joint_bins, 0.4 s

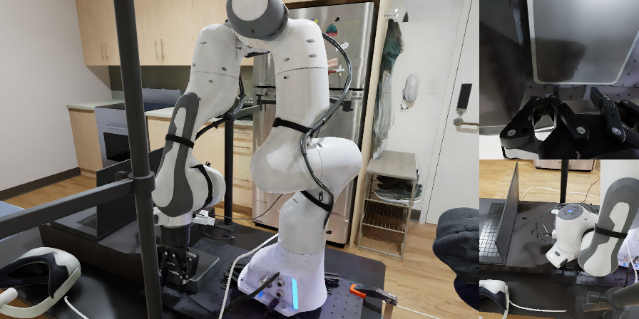R joints 137 14 58 -168 23 174 -98, 296 121 25, -7 22 -97, -100 2 7, 57. Camera -149 623 574, 43 -85 -30, -89 -45 0

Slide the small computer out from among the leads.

131 129 120 126 128 132 122 187
